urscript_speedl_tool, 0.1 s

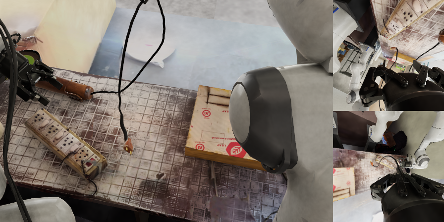R -44 445 615, -63 71 -30, -77 -55 31, 6. L -317 754 587, 75 56 -34, 14 36 92, 88. Camera 953, 0 82 58, 100 0 0

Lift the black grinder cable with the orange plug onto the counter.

speedl(in_tool([-0.002, -0.012, 0.009, 0.00, 0.00, 0.00]), a=5) # right
rq_move(255) # right
speedl(in_tool([0.000, 0.000, 0.000, 0.00, 0.00, 0.00]), a=5) # left
rq_move(1) # left
